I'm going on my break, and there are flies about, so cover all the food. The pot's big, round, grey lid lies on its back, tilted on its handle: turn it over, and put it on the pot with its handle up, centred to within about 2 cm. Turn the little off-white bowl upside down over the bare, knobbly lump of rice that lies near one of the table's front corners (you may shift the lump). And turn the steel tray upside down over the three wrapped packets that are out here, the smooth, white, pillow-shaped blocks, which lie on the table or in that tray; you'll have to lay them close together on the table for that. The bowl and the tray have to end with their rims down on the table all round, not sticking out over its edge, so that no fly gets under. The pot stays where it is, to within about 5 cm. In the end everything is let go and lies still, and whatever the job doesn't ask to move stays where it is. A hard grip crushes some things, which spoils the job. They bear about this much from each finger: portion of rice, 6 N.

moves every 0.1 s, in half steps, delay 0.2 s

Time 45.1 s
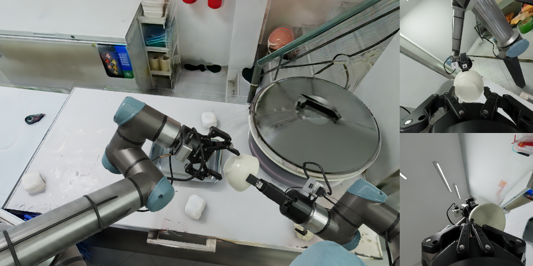C555 R536646322415465540495579561004 L528651332583550477446566447087

L514510498
L512510498
L510508499
L510508499
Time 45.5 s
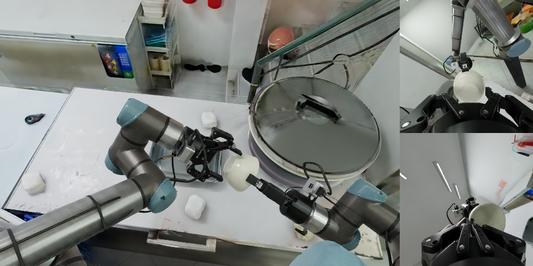C555 R536646322415465540495579561004 L530652331584550477446566447087

L510508499
L508508497
L508508497
L508508497
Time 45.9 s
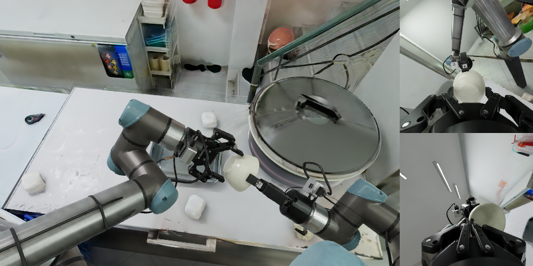C555 R536646322415465540495579561004 L531652331584550477446566447087

L508508499
L508508499
L510508499
L510508499
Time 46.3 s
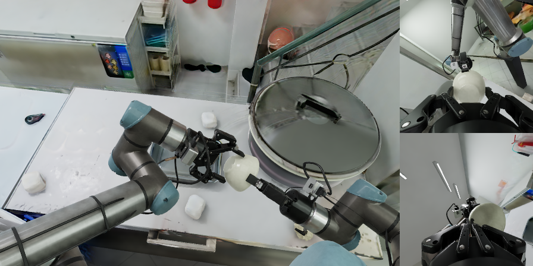C555 R536646322415465540495579561004 L532653331584550477446566447087

L508506499
L506506499
L504504499
L504504499
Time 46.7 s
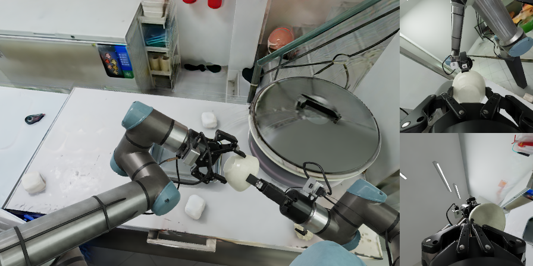C555 R536646322415464540495579561004 L532653331584550477446566447087

L502504500
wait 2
L502502500500500500460
L502502500500500500460
L502502500500500500460
hold
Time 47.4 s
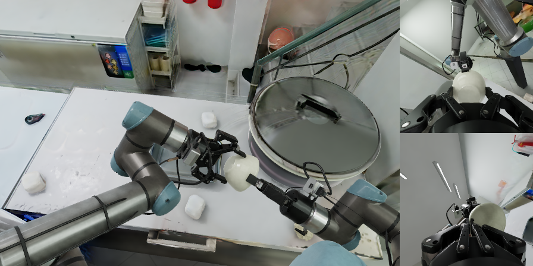C555 R536646322415464540495579561004 L533653331584550477446566447087

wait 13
R500500500502500500525
R500500500502500500525
R500500500500500500525
R500498500500500500525
